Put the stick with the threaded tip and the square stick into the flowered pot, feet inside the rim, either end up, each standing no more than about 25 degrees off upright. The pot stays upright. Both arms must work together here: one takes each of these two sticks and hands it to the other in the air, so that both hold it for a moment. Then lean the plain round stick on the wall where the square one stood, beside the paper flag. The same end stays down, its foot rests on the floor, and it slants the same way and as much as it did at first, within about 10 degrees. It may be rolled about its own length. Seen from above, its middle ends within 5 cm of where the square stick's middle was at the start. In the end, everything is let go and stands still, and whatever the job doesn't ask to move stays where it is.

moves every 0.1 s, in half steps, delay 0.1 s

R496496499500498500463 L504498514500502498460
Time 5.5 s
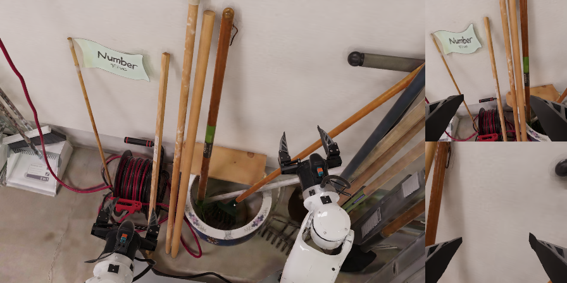C564 R557728368488510599599493512088e527724235 L452735321510544589595524478088e382704221

R493492497500496500463 L506498525499504496460
R485482492500490502476 L512494561501510492469
R476476488498484502494 L520492586500514490489
R469468483498482502500 L520484614502516488500
R467464481498480502500 L524484628501520484500
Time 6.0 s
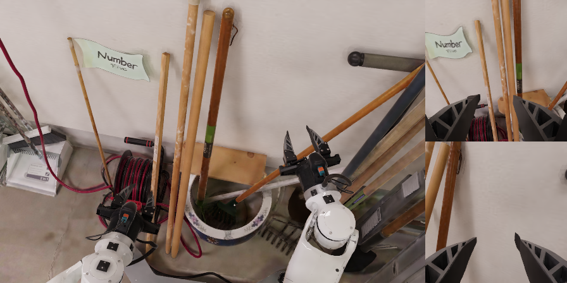C564 R553724366480510597598495521051e528724235 L457735334522545587593516468046e383706229

R465464481498478502500 L523482636503518483500
R467464481498478500500 L523484636503518483500
R465462483500478502500 L527486633501520484500
R465458483500478502500 L525488632500520484500
R465458485500480502500 L527486631499520482500
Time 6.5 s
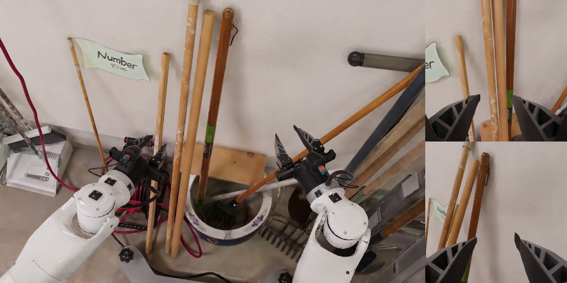C564 R544716361461511591592498540051e533724234 L465732366545539580587502450046e389707252

R465454485500480502500 L527488633499518482500
R472462486500482502500 L520490612500514486500
R478468489500484500500 L516492591500512490500
R485480494500490500500 L509498559499508494500
R490482498 L506498538499504496500
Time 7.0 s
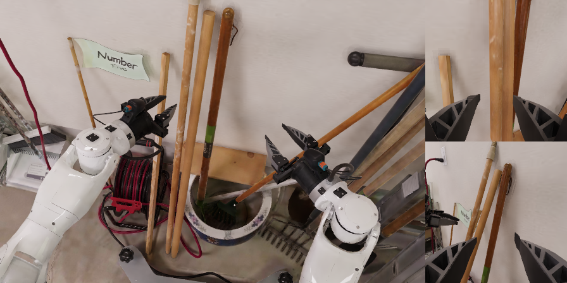C564 R537708357447511584584501553051e537723236 L471729393561532572578491438046e400704273

R494490499 L505500517
R498494500 L503502506
hold
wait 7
L505500503500504500500
L509502507500508498500
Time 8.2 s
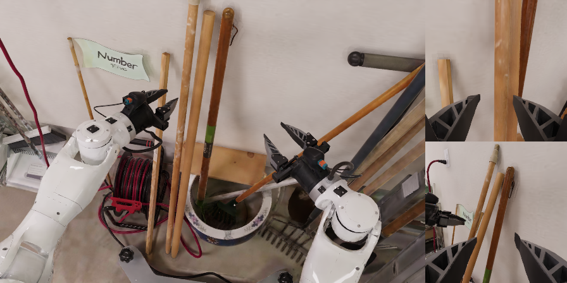C564 R536706357446511583584500554051e537723237 L472729396563531571577490436046e404702278

L515504516497516496500
L520506521497522494500
L525508532497520494500
L532514537497518496500
L534514533498510498500
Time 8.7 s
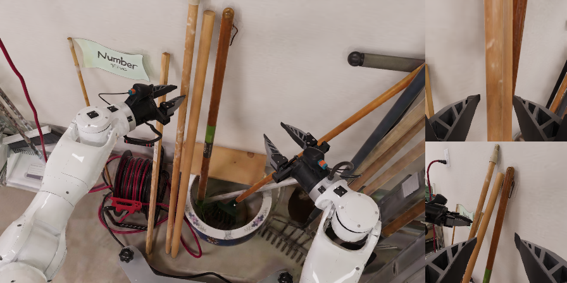C564 R536706357446511583584500554051e537723237 L478730400576529559564486424046e411696286

L525512530
L517510520
L512506512
L503504508
hold
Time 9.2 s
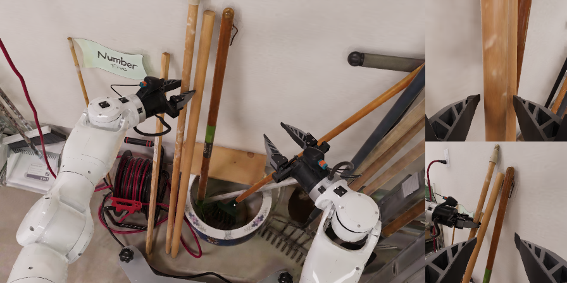C564 R536706357446511583584500554051e537723237 L484733405577529556562485423046e425689295

hold
hold
hold
L498500500500500500460
L498500498500500500460
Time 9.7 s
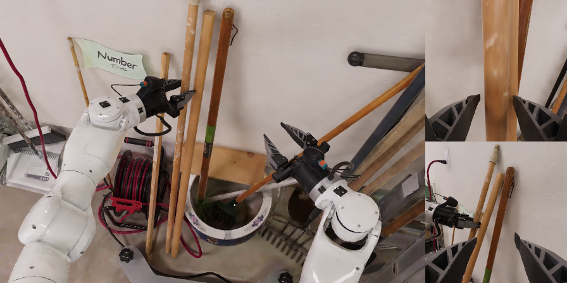C564 R536706357446511583584500554051e537723237 L484733406577529556562485423039e425688295

L498498498500500500469
L496496499502500500473
L491498497500498500473
L491496497500498500473
R498496500 L490492489502500498490
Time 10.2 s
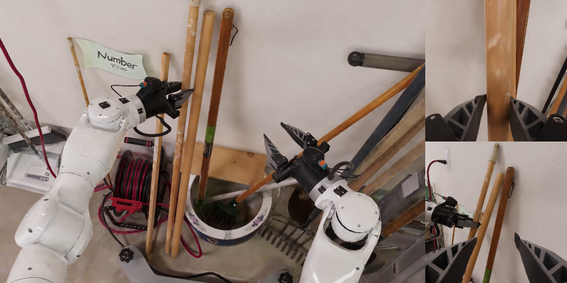C564 R536706357446511583584500554051e537723237 L484733405577530556562485423028e422690293

R496490501 L487490484
R490478504500498502500 L476482463505500495490
R487466506 L471474442509500495490
R485456508 L458464415513502494490
R483450509 L451458396515504494490
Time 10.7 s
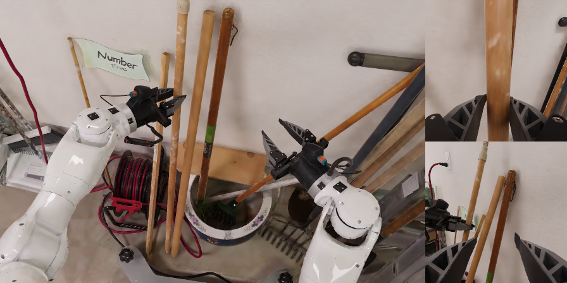C564 R534702358445511583583502555051e537722239 L478729396578525558562487422028e408697284

R481448509502500502500 L445444397513502494490
R479448509 L450434401513500494490
R481448509 L468402424511498494490
R481448509502500502500 L483384444508496497490
R481448509 L496364462508494497490
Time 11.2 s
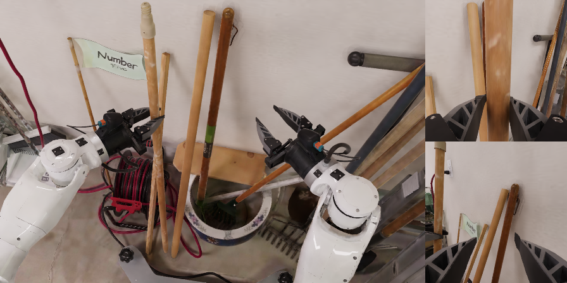C564 R529690360445510583583503556051e537721244 L467713374578517560562492422028e386700263

R481448509502500502500 L500364472506494499490
R481446509 L505362477506494499490
R481448511502502502500 L503360481506494499490
R481448509 L505356479506494499490
R481448507503500504500 L503356479506494499490
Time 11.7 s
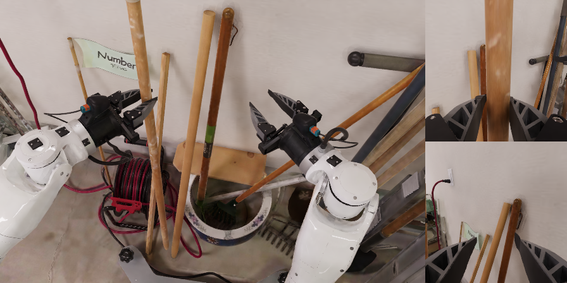C564 R525679362445509583583504555051e536718250 L467682367574516565567493426028e380694262

R481448509 L505356479506494499490
R481448509 L505356481508494499490
R481448509 L524358488508496497490
R483448509500500502500 L540362496508498497490
R481448509 L577388510508506497490e542444585
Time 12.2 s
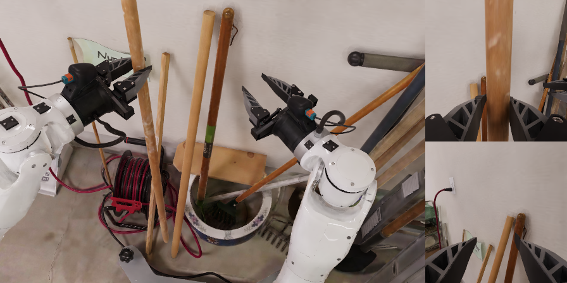C564 R520667364444508583583505555051e535714257 L470649364570514570571494430028e385689273

R481448509 L597414525505510495490e543434580
R481450509502500502500e481476531 L609454538504514497490
R481450509e477476532 L618470540504516497490
R483456507501500504500 L612486541504514497490
R489464506 L603486539503514495490e559462543
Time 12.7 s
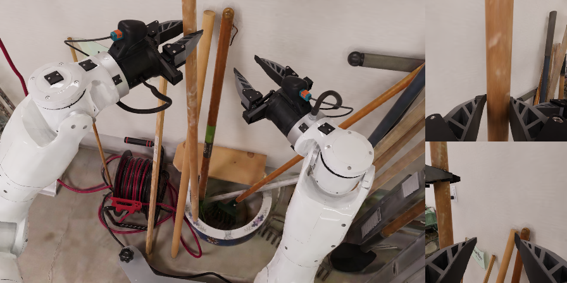C564 R516655366444507583583506555051e533709265 L496635372578510562563495422028e399678292

R493478505 L580490532501512496490e545462531
R495486505 L563490527502508498490
R496494503 L541490518
L528492510502504498490
Re484498502 L511494504
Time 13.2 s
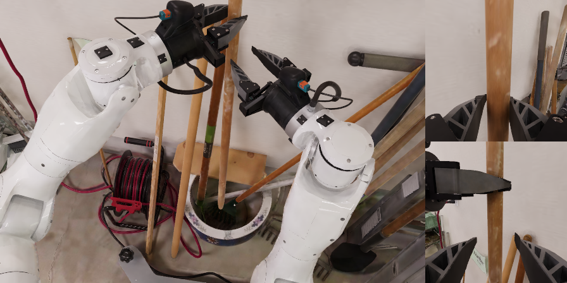C564 R514651367444506583583507555051e532706267 L513634378583508556556495417028e411672299

Re484498502 L502494502
L500492498
L500492498
L500494498
L500494498
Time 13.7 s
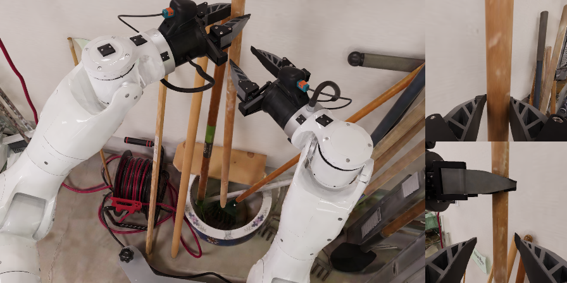C564 R514651367444506583583507555051e530706268 L514634379583507555556495417028e411672299

L500494498
L500494500
L500496500
hold
hold
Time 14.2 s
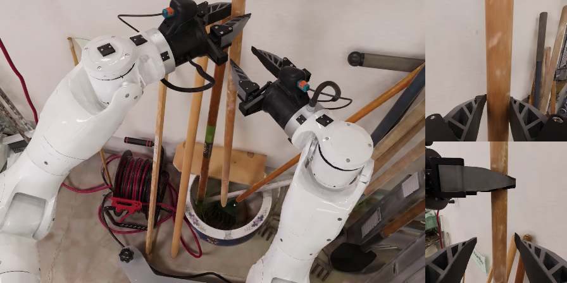C564 R514651367444506583583507555051e530706268 L514634379583507555556495417028e411672299

hold
R496500511502500500494
R490502524502500500494
R480506542
R472506553502500500500
R469504545
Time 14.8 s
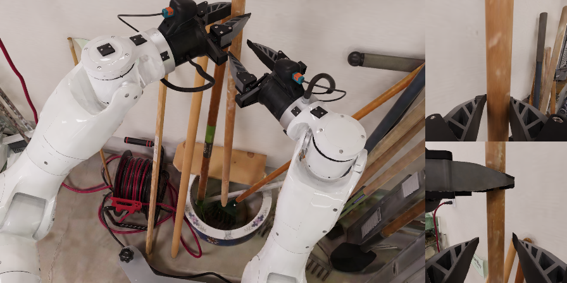C564 R512651373445505583583506555045e528704270 L514633379583507555556495417028e411672299

R473504537
R483502523
R488502514
R493502507
R495502505
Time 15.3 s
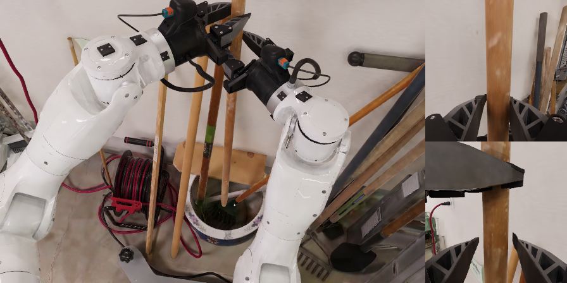C564 R508652380445504583583506555045e525701272 L514634379583507555556495417028e411672299

R498502502
hold
hold
R498502500500500498460
R498502500500500498460
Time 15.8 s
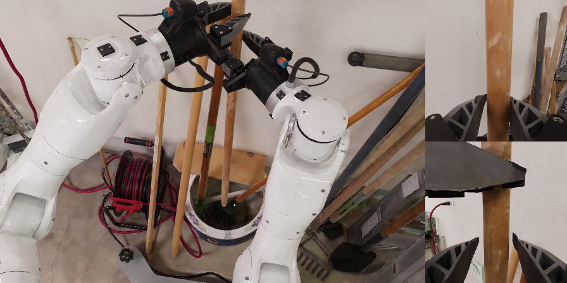C564 R507652380444505583583505555038e525701272 L514634379583507555556495417028e411672299

R500500500500500500470
R502500500500500500473
R502500500500500500473
R502502500500500500473
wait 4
L498500500498500500519
L498500500498500500519
L500500500500500502517
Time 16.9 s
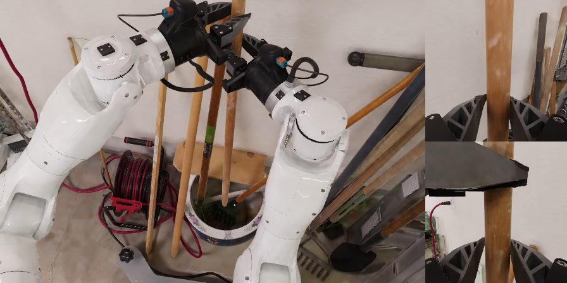C564 R507652380444505583583505555028e525701272 L514633379583507555555495417036e412672299

L500504500
L500506500
L502506500
L502504500
hold
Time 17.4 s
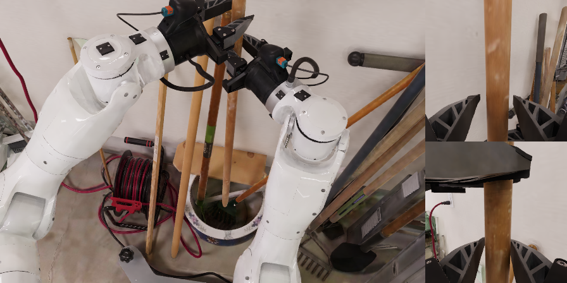C564 R507652380444505583583505555028e525701272 L514633379583507555555495417046e411671299

hold
L489500492
L475498484
R499510504498502500490 L444498468
R499524508498506500490 L420498454500498498500
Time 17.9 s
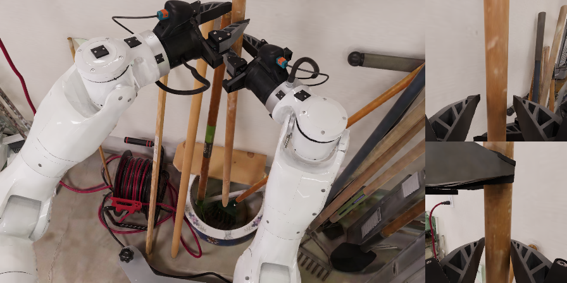C564 R507652381445505583583505555028e524701272 L511633376583508555555495417046e408673297

R499558518496512501490 L403536475498488502500
R498586527494516501490 L402574497495482507500
R499616533492518501490 L414608520491478509500e433526448
R500630536490520502490 L424612532493476509500e448522453
R502640536488518502490e488530461 L431622537492476511500
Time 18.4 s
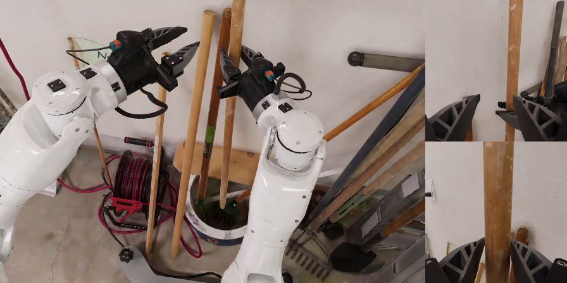C564 R509670387457507590590506543028e518706266 L488648375574513565566495425046e391679286

R504636536490516502490e501526467 L433622539490476512500
R507638533491516497490 L431620539490476512500
R507638533492514499490 L431620539492476511500
R507636531492514499490 L432622541491474509500
R513636532492514499490e518504499 L436624542491474509500
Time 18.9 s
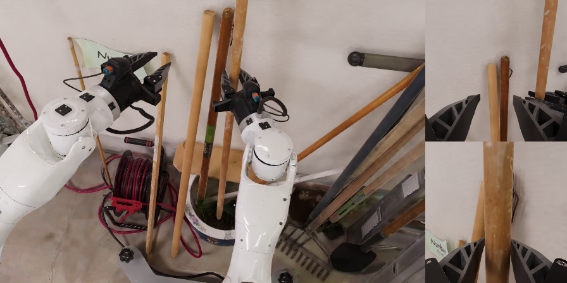C564 R511702396471512595596508528028e516711260 L470678385557524579581497442046e386685278

R511620529492512501490e525500506 L449628548490476512500
R510606525492510499490 L464630552490476512500
R505572521496506499490 L483630557491476509500e557544517
R505552519498504498490 L493630560491476509500e572544523
R508534515 L497632561489476508500
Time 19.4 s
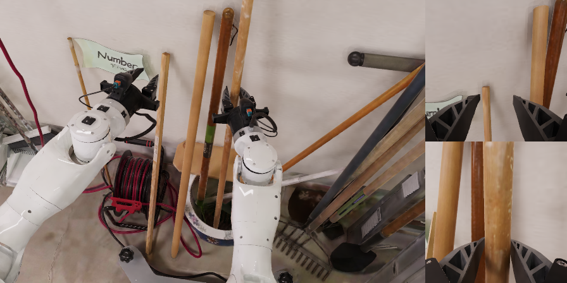C564 R513729402480517597598510518028e519710261 L460709399535534587592503462046e393692279

R506518511500504500490 L495630561489474510500
R503502508 L496604553493478509500
R501496506e515500504 L499586543495484507500
R499492504e516500501 L494554529497488505500
R498494502 L499534516496494503500
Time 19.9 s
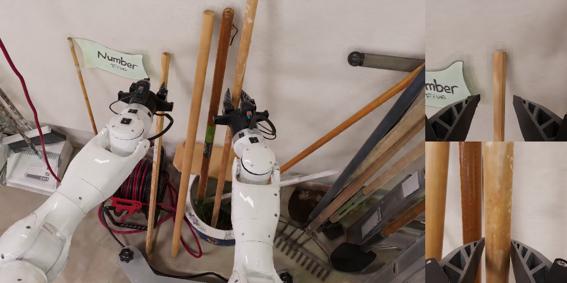C564 R515734403483517597598511515028e520709263 L459736412516542589597507479046e411697286

R500494502 L500512510
R501494504 L499502504
R500494502
R500496502
hold
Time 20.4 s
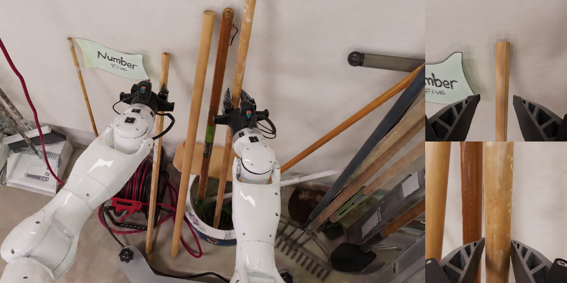C564 R515733403483517597598510516028e521709263 L459739414514543589598508480046e415697287

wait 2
R500504500
R500508500
R500510500
R500510500
R500508500
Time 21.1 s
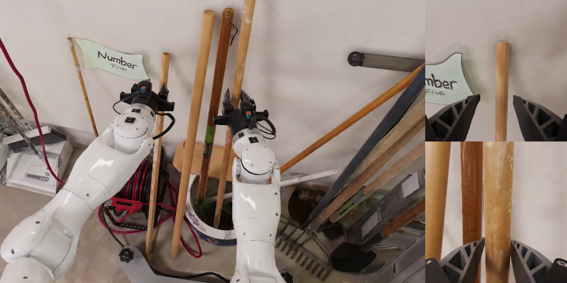C564 R514734404482517597598510516028e522709263 L459739414515543589598508480046e415697287

R502510500
R502512500
R502514500
R500518498e512500502
R502520498e514502500
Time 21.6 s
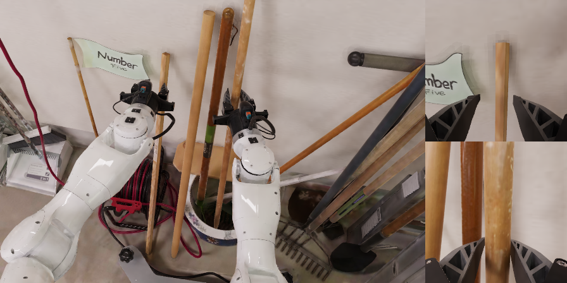C564 R515735404483516597598510516028e522709264 L459739414515543589598508480046e415697287

R500500500500500500490
R500500500
hold
hold
hold
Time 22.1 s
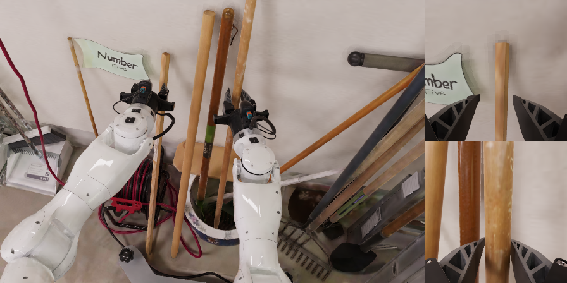C564 R515735404483516597598510516028e524709264 L459739414515543589598508480046e415697288

R500504498500500500517 L505504505
R500504498500500500517 L510508511
R500504498500500500515 L515514520
R500506498 L516518526
R502502490 L511518529
R505498479 L505516530500500502500
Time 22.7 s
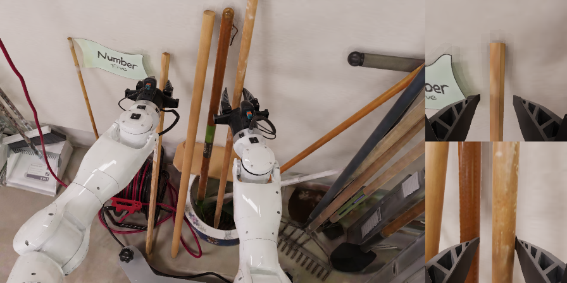C564 R515734404483515597598510516044e523710263 L462741418515543589598507480046e422694291

R510492450 L500514526
R515490427 L501514522
R520488418 L500512516
R519488416 L498510512
R513492439e509528440 L497506509
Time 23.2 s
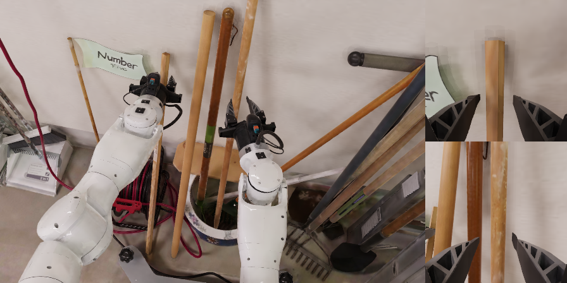C564 R519730391483515597598510516044e523718250 L463744424515542589598508480046e435688295

R508500460e512518460 L497504507
R501504480 L496502503
R498504490 L496504501e498502500
R497506496 Le490508498
R500506498 Le491508497
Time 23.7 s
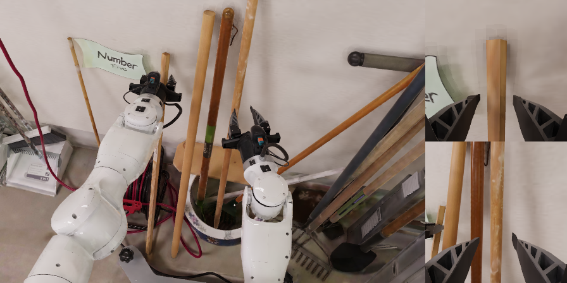C564 R520728384483515597598510516044e524721243 L463744425515542589598508480046e442684297

R500506498 L496504501e492506499
R500506498 L498504500e492506499
R500504498 Le492506499
Le492506499
Le492506499
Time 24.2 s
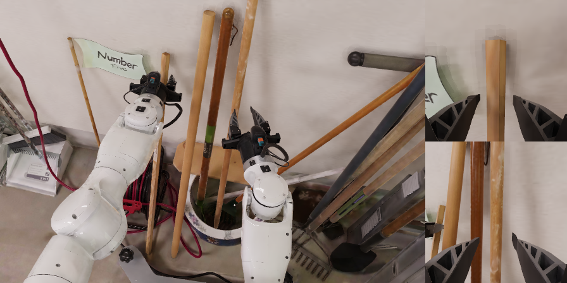C564 R520729384483515597598510516044e524721243 L463744425515542589598508480046e442684297

Le492506499
L500500500500500500468
L500500500500500500468
L500500500500500500480
L500500500500500500493
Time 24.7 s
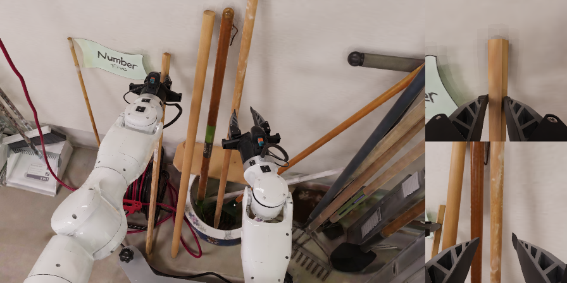C564 R520729384483515597598510516044e524721242 L463745425515543589598508480022e441684297

L500500500500500500493
L500500500500500500493
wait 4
R500496498500500500506 L496496490502500500479
R500490498500498500506 L493490481
R501474494502496500500 L487478455506502497490
R505462491502494500500 L486470437509502495490
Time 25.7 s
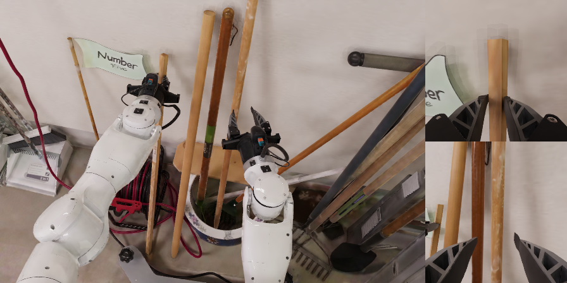C564 R520728383482515597598510517049e524722242 L461743422514542590598509481022e429691293

R504452487502494500500 L474458411513500494490
R506448487504494499500 L469450392515500494490
R506444485504494499500 L465450382517502493490
R508446485504494499500 L463452380517502493490
R508442487504492501500 L461458379515500492490
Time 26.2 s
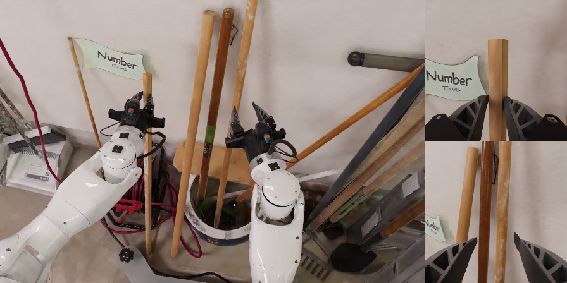C564 R520716380476514596597510523050e527722241 L452733398515530594598507483021e398701274

R510446486502492500500 L459460379515500492490
R510442486504494499500 L463454382515502494490
R508434489506494499500 L468446386515504496490e424460417
R508436489506494499500 L490416408512508496490e436450441
R510434488506494499500 L506390432507510495490
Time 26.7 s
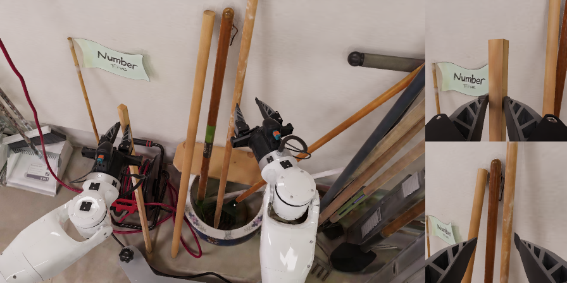C564 R521705375469513594595510530050e531722242 L443722369517517597598504482021e377695254

R508434489504494501500 L522366458507512495490
R508434489506494499500 L530362473506512497490
R508434489506492499500 L533358481506512499490
R510436488504492499500 L534354485506512499490
R510434488506494499500 L534356485506512497490
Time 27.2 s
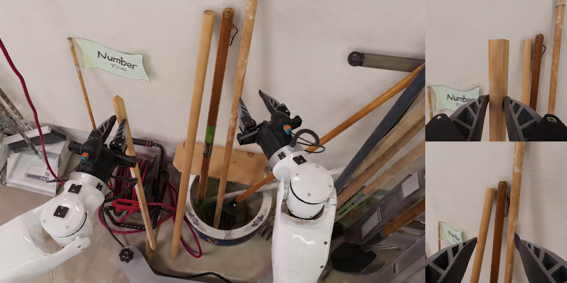C564 R522692372462512592592510537050e535721244 L449692359527515595596501472021e368682252

R508434489506494499500 L532352485508512497490
R508436487506494499500 L532352483508512497490
R508434487506494499500 L532352483508512497490
R508436487504494501500 L545356489508516497490e536520563
R508434489506494501500 L554360494508518497490e554522585
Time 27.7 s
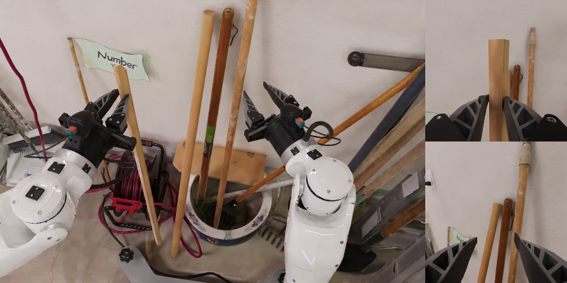C564 R523679368456510589590509543050e540718248 L458660355539514591592500461021e370677261

R508434487506492499500 L576380506507522493490
R508436487506492499500 L598400517507526493490
R510434486506494499500 L618440528503532493490
R508436487504494499500 L623464535501532494490
R508434487506494499500 L622486542501530496490
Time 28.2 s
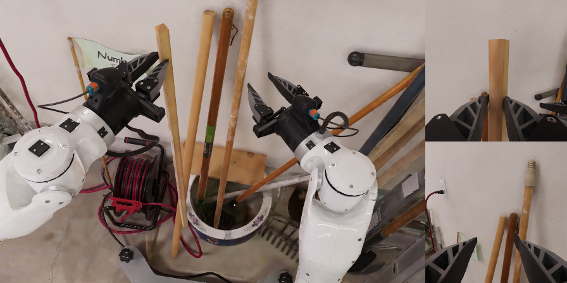C564 R524666364450508586586508550050e546714253 L482638358560510580580498440021e387680282

R508434487506494499500 L622490542501532496490e565474555
R508444487504494499500 L614494541499528496490e560470549
R506450489504496499500 L604492540502524498490
R505466495 L586492533502522498490
R504474497504498501500 L567494528502516498490
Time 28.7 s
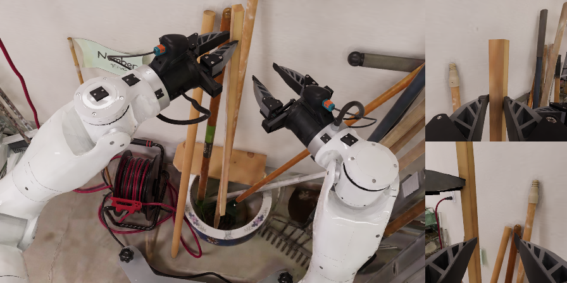C564 R525655361445507584584507554050e550710258 L511637367579508561561496421021e403676295

R504484497 L542494520502510498490
R504490501 L528494510500506498490
R502492502 L511494506
R502492502 L504492501
R502492500 L500494500
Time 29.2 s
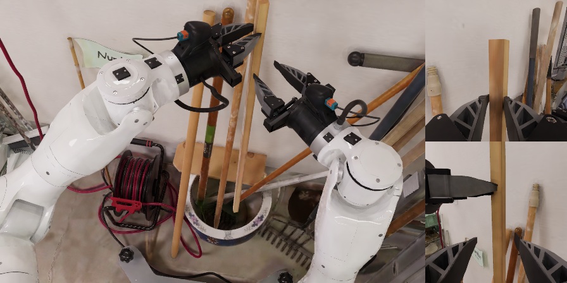C564 R525653361445506583583507555050e551709259 L520637371583507555556494417021e410673298

R502492500 L500492500
R502494500 L500492500
R502496500 L500494500
L500496498
hold
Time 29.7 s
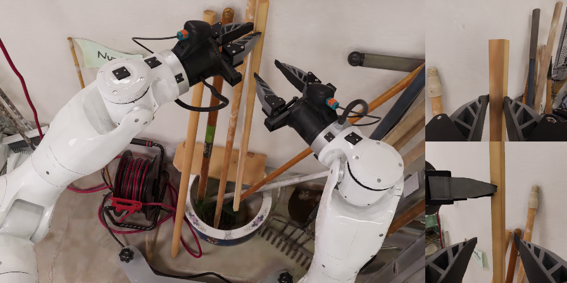C564 R525652361445505583583507555050e551709259 L520637371583506555556495417021e410673298

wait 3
R494500513500500498495
R488500524501500496495
R478504540
R470506551501500496500
R469506547
R473504537
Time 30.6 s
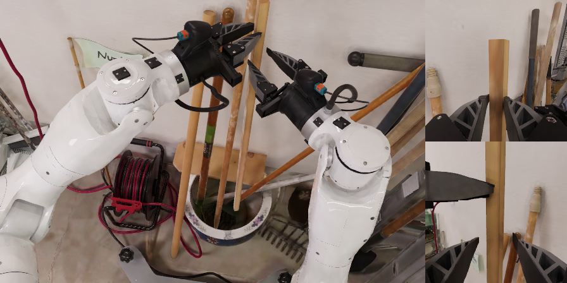C564 R521653369445505583584504555045e549706263 L520637371583506555555495417021e410673298

R481502523
R486502516
R493502507
R496502503
hold
